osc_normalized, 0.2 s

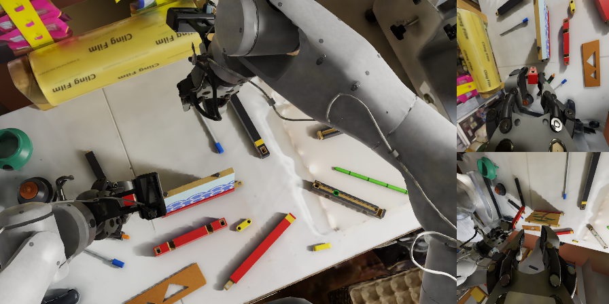R 519 -73 308, 12 38 -92, -9 -91 -40, 31. L 437 92 210, 28 -47 -84, -92 13 -38, 19. Camera 200 2 1063, 28 -12 -95, -39 -92 0

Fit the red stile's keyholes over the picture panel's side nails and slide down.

[0.000, 0.000, 0.000, 0.000, 0.000, 0.000, 0.46, -0.002, 0.000, -0.067, -0.006, 0.120, 0.021, 0.94]
